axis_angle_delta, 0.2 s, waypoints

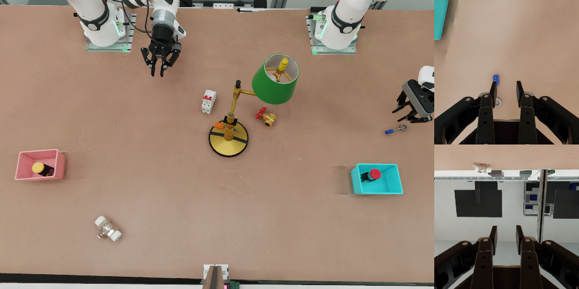R 328 -216 213, 99 -6 -12, 6 100 0, 29. L 439 665 124, 3 -16 -99, -94 -34 3, 34. Camera 889 6 1027, -34 -1 -94, -1 100 0

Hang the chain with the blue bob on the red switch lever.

right position: 0.0 0.0 0.0; gripper: 2.9
left position: 1.6 3.2 -4.2; rotation: 0.97 0.04 -0.23 6.1; gripper: 3.4
